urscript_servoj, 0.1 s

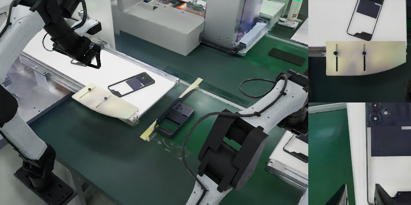R joints -10 120 118 -62 -2 -4, 499 -313 177, 44 -4 -90, -10 -100 0, 30. L joints 12 77 97 -84 6 10, 273 270 300, 46 -1 -89, 0 -100 2, 98. Camera -214 -358 822, 59 44 -67, 60 -80 0
servoj([-0.1738, 2.0993, 2.0544, -1.0767, -0.0360, -0.0698]) # right
rq_move(177) # right
servoj([0.2145, 1.3365, 1.6959, -1.4682, 0.1123, 0.1777]) # left
rq_move(0) # left

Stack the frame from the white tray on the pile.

servoj([-0.1748, 2.1049, 2.0571, -1.0628, -0.0366, -0.0713]) # right
